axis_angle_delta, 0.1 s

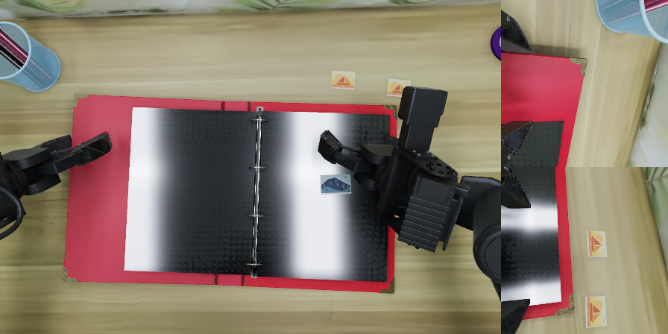R 399 -159 14, 45 17 -88, -5 -97 -22, 102. L 394 294 39, 44 -33 -83, 1 -93 37, 82. Camera 308 -8 720, 6 4 -100, 0 -100 -4

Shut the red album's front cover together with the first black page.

right position: -0.1 0.9 0.3; rotation: 0.92 -0.05 0.40 1.6; gripper: 10.0
left position: -0.1 -0.8 0.2; rotation: -1.00 0.02 -0.09 1.5; gripper: 8.0
